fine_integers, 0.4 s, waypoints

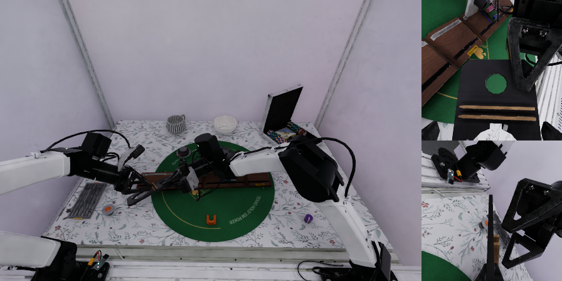R 228 157 130, -40 89 -21, 44 39 81, 6. L 233 227 127, 13 -81 -57, -68 -49 54, 94. Camera -167 -1 655, 76 2 -65, 2 -100 0
22833,15702,12955,-1768,-20502,-14519,591,23270,22688,12696,21021,-7562,5645,9434

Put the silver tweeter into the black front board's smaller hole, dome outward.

23577,7080,14387,-8332,-20393,-12920,0,20043,31791,15004,23166,-7965,4494,9460
